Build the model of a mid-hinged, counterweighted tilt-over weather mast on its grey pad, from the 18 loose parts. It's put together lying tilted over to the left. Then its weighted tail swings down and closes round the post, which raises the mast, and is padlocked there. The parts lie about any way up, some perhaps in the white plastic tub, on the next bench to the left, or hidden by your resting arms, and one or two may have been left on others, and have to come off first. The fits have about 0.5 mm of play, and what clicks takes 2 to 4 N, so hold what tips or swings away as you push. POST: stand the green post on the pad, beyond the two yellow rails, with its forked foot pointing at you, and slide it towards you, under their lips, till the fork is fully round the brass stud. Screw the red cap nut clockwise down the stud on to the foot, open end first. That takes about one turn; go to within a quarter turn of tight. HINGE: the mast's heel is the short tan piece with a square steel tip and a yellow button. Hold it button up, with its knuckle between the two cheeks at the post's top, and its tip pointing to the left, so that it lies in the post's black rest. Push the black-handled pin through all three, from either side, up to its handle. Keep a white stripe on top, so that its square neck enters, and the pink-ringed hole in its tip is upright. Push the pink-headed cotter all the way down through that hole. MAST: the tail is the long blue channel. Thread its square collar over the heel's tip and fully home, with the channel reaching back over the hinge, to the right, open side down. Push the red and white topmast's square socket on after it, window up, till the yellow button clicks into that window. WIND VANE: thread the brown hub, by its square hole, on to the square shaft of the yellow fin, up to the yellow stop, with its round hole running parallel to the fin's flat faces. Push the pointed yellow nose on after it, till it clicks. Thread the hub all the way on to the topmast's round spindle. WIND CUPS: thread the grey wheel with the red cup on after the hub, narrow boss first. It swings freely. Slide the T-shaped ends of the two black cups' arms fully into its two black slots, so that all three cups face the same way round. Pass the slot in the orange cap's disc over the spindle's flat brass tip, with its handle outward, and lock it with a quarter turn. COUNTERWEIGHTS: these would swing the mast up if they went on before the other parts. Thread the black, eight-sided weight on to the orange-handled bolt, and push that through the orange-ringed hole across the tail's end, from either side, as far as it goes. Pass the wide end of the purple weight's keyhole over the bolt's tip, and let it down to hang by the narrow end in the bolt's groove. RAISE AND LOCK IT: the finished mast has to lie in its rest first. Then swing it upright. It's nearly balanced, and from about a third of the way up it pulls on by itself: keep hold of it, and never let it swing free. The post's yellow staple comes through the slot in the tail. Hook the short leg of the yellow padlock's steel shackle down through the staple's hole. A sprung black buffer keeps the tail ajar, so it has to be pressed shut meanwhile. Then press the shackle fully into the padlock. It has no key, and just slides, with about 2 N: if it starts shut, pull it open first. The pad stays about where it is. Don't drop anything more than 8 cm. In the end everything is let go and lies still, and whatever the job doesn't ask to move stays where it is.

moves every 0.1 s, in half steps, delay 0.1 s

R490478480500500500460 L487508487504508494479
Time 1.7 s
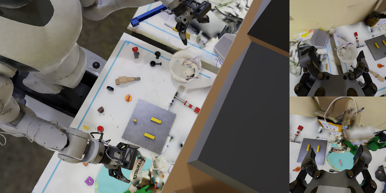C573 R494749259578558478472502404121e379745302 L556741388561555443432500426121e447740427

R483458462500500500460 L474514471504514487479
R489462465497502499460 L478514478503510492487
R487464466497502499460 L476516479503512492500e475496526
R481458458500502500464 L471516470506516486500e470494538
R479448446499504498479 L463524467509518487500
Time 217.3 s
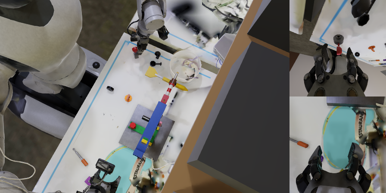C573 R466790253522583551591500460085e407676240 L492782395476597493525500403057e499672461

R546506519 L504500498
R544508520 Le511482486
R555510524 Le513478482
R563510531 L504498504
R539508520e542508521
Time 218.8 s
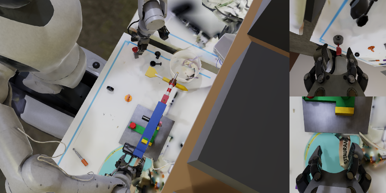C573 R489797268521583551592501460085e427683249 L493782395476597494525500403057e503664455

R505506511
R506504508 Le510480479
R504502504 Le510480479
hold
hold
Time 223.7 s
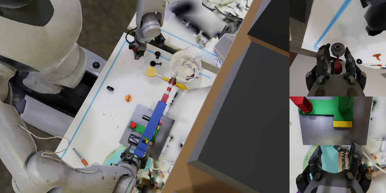C573 R494798276523583550591500459079e430684251 L489796394475596493527500404043e508671445

R495484478512500496460
R494488474508500498460
R496494484492464475464
R497500490478430448479
R496498497476420443494
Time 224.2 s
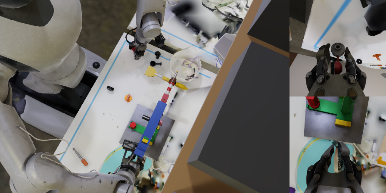C573 R493795272525579556597485479007e429684251 L489796394475596493527500404043e508671445

R497498499474420444500
R498498501474420444500
R496500502475418446500
R497500499475418446500
R498500496474420444500
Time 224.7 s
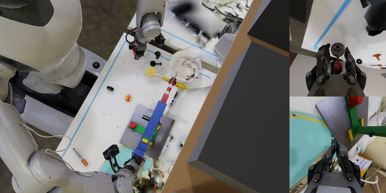C573 R493795272525579556561442554001e431683252 L489796394475596493527500404043e508671445

R503516501484456468500
R505530509496490493500
R503526514
R505514513
R506504512
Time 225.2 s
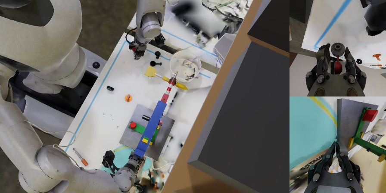C573 R494799274525579556532438572001e434685255 L489796394475596493527500404043e508671445

R506502512
R505502515
R508500516
R509498522500498500505
R511496526502498499505
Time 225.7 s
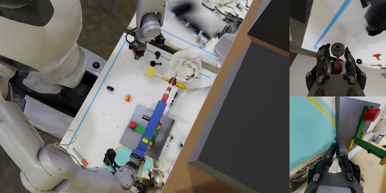C573 R495800275525580555533440573000e435686255 L489796394475596493527500404043e508671445

R508496525504498498505
R508496525504498498505
R509496527503498501505
R509496527503498501505
R510494529504498498505
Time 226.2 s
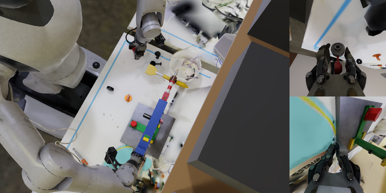C573 R496800277525580554533440573000e436685256 L489796394475596493527500404043e508671445

R511494530504498498505
R509494527504498498505
R507494523504498498505
R507494519504498498505
R506494517504498498505
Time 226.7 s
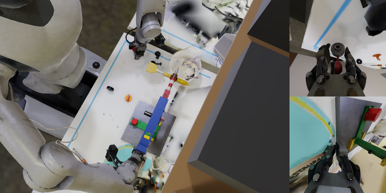C573 R497800279525580554533440573000e436685256 L489796394475596493527500404043e508670445

R506494517504498498505
R505494515504498498505
R505494515504498498505
R506494517504498498505
R506494517504498498505
R505494515504498498505
R505494515504498498505
R506494517504498498505
R506494517504498498505
R505494515504498498505
R497476499504498500505 L500472500500502500490
R487460484503500501505 L500442500500506500490
R477460480503512510540 L501450493497520499490
R464470482502522521540 L500474491496534497490
R459476494505524527530 L497490495497538499490
R460478500505524527511 L497496495497538499490
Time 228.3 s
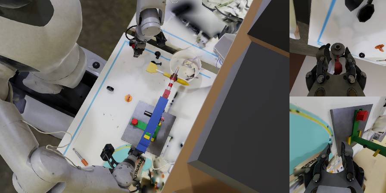C573 R491793278522581555546442567036e433677253 L489787393474596496510499400043e508664445

R460480500503526528500 L502498495499538498490
R460478500503526528500 L502498495499538498490
R460478500505524527500 L502498495496538497490
R461480502505524527500 L502498495497538499490
R461482502503526528500 L500498496497540499490
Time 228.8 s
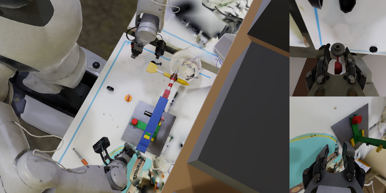C573 R481788279513583554574455551042e429670250 L488787392474597503475496403043e511661435

R461480502503526528500 L502500495496540497490e505494470
R462482506503526528500 L500500496499538498490e504496473
R466484508502526526500 L497498490497538499490
R468486512504526525500 L497498490497538499490
R469488514505526527500 L500498496497538499490
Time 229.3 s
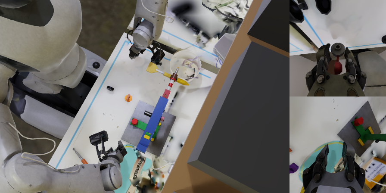C573 R471784281505584554592476529042e425665248 L488786390478597509442494419043e512659426

R472490516503526528500 L499498494497540499490
R475492522503524528500 L498498496499538498490
R478494527505524527500 L497498495497538499490
R480496532505524527500 L497498495497540499490e499496476
R483498538505524527500 L499498494499540498490e499498476
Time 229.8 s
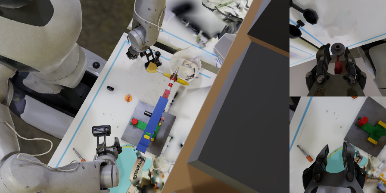C573 R465782287497582556600500505042e424663248 L488786389483597514417494444043e512656417

R485502541505524527500 L495498487497538499490
R488506547504524529500 L494500488497538499490
R490508552504524529500 L496500488497538499490
R494510559505522527500 L497500490500540500490
R496512563505522527500 L497500490499540498490
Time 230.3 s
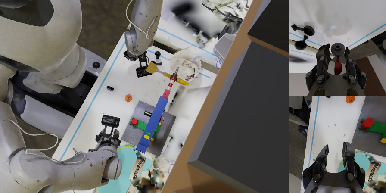C573 R463783298491579561595526481042e429665251 L487786386489598517403493477043e511655409

R498512562504522529500 L497502486499538498490
R500512558504522529500 L495502487499538498490
R503510550503522528500 L498502483501540497490e494504470
R500506545503522528500 L497502481501540497490e492504471
R501502538503522528500 L493504477499538498490
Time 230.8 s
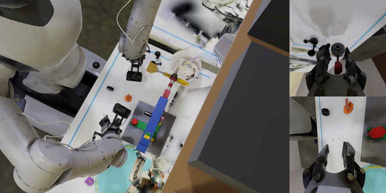C573 R463785313486573567578550462042e438668258 L488786383498598520401496512043e509654399

R500500531503522528500 L494506479499538498490
R502498526503524528500 L495506476502538499490
R501496524503524528500 L495506473501538497490
R501494520505524527500 L495508469500540496490
R500492518505522527500 L494508470501540497490
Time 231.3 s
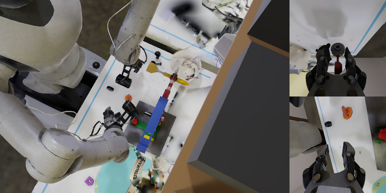C573 R464784321485566573551569448042e444669263 L487788377507598519411498546043e505654388

R502490513502524526500 L493508468501538497490e486514467
R501488511502524526500e488508486 L494510467503538496490e484516468
R501486506503524528500e480510474 L490512462503538496490
R505482509506528526500 L493512459502538495490
R505482506505526527500 L492510466503530496490
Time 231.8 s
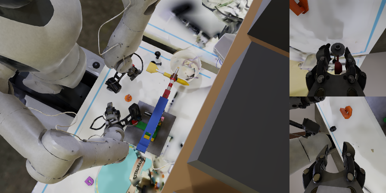C573 R465781325486560579519579442042e443670262 L486790368518597517432500574043e500657378

R502482504505524527500 L494508474501524497490e498520492
R504480500504524525500e479500477 L496506484499514498490e511520508
R504478498503526528500e476500474 L493504495
R506474499505528527500 L495502498
R503476496504526525500
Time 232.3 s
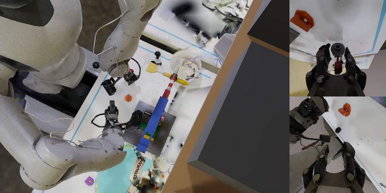C573 R465776326490555583484582445042e440670259 L485791364522596515443500582043e499660376

R504476496504526525500
R504476494504524525500 Le513510516
R503484496503514514500 Le514512518
R503488496503512510500
R503486496503514514500
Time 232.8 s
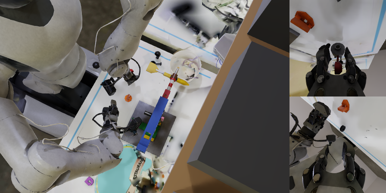C573 R466771325496551586458577452042e436669255 L485791364522596515443500582043e500661377

R503484496501516515500
R503488496500512509500
R503490496503510510500
R504490494502512513500
R502494495501508506500
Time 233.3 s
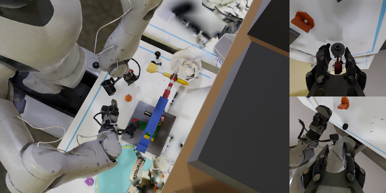C573 R466768325499549587444572459042e434667254 L485791364522596515444500583043e500661377

R501496497 Le506504508
Le506504508
hold
hold
hold
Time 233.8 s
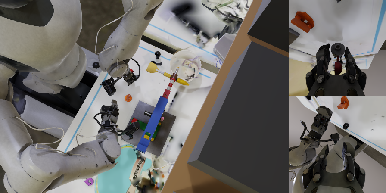C573 R466768325500549587442571461042e433667253 L485791364522596515444500583043e501662378

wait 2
L501508502
L501514502
L503516501
L502516499501498502490
L500512500
L501512502
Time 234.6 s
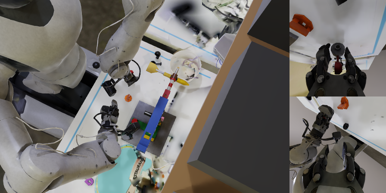C573 R466767325501549587442571461042e433667253 L485794364521597515443500582043e501664378

L501514502
L501510502
L503504501e506510508
Le506508508
hold
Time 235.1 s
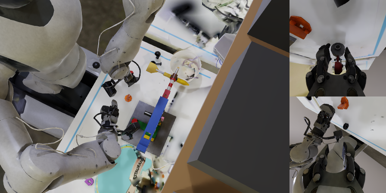C573 R466767325501549587442571461042e433667253 L485796364521597515443499582043e501666378

hold
hold
L501500502502500499516
L501500502502500499516
L502500499500500500513
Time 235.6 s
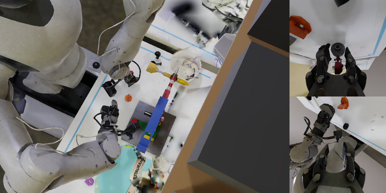C573 R466767325501549587442571461042e433667253 L485796364521597515443499582049e502667379

L500500500
hold
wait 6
L494474496
L489448492
L486434485
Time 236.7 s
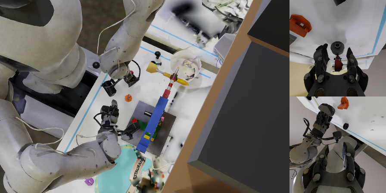C573 R466767325501549587442571461042e433667253 L484793364521596516443499582057e502664379

L486432485
L488422495497498495500
L494414501496496493500e507446537
L511412521493496490500e514440558
L526410538492494488500
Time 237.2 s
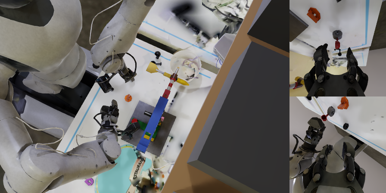C573 R466767325501549587442571461042e433667253 L482774364524596515441502581057e502650385

L548420554495496491500
L561430559497498495500
L562448556
L554460544e500466594
L550464542e498476593
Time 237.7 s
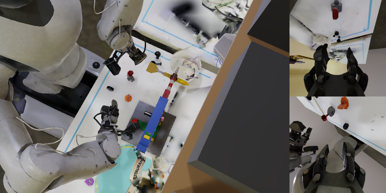C573 R466767325501549587442571461042e433667253 L495757377529595513440507580057e503634406

L529478526
L532480524
L542476535501500502500
L555470542501500502500
L534480523
